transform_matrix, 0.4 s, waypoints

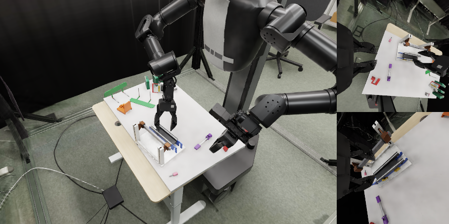R 388 17 108, 27 26 -93, -87 47 -12, 57. L 299 270 173, 13 -41 -90, -95 -31 0, 22. Camera 788 645 964, -40 -59 -70, -83 56 0
right matrix: -0.403 -0.874 0.271 0.388 -0.842 0.470 0.264 0.017 -0.358 -0.121 -0.926 0.108; gripper: 0.057
left matrix: 0.275 -0.952 0.133 0.299 -0.861 -0.305 -0.406 0.270 0.428 -0.003 -0.904 0.173; gripper: 0.022

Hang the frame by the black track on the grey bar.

right matrix: 0.007 -0.999 0.031 0.379 -0.964 0.001 0.266 0.027 -0.266 -0.032 -0.964 0.089; gripper: 0.066
left matrix: 0.276 -0.952 0.132 0.299 -0.862 -0.306 -0.405 0.270 0.426 -0.002 -0.905 0.173
